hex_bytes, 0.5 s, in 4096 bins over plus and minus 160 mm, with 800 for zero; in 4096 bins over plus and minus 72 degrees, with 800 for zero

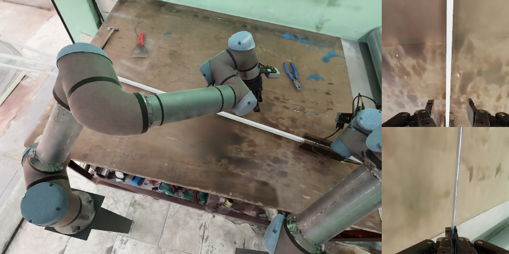R 816 802 498, 54 73 43, 11 -57 81, 3. L 320 701 500, 46 87 -18, 36 0 93, 50. Camera 874, 4 88 48, 100 -5 0

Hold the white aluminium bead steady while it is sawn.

88373E8FC800800800FEE8037FC8088008008006D8
